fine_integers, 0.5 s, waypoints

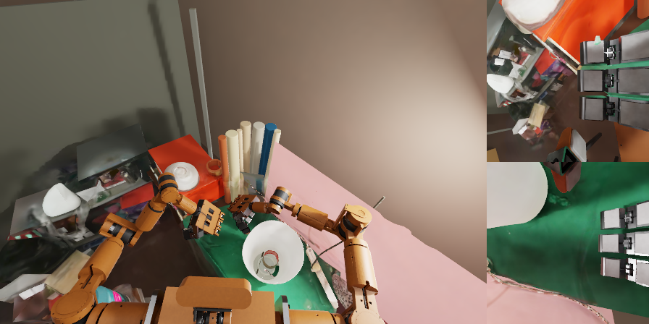R 455 -88 94, -53 -54 -65, -84 20 51, 61, tips -133 -48 135, -161 -117 131, -138 -145 128, -116 -172 116. L 385 198 215, 14 91 -40, 77 -35 -53, 24, tips -134 65 124, -120 93 122, -97 119 121, -73 143 110. Camera -52 -51 1210, 66 0 -75, 3 -100 3
45474,-8814,9385,15895,-16365,296,6106,-13252,-4814,13529,-16122,-11653,13060,-13825,-14535,12836,-11597,-17245,11624,38500,19785,21518,-18929,-8027,-7011,2404,-13419,6493,12376,-12034,9306,12152,-9657,11903,12106,-7270,14278,11006

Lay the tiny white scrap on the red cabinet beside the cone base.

45476,-8808,9392,15863,-16413,235,6024,-13147,-4882,13504,-16117,-11645,13041,-13818,-14524,12815,-11544,-17198,11625,41037,21023,24077,-18734,-8986,-6202,2314,-13419,6493,12376,-12034,9306,12152,-9657,11903,12106,-7270,14278,11006
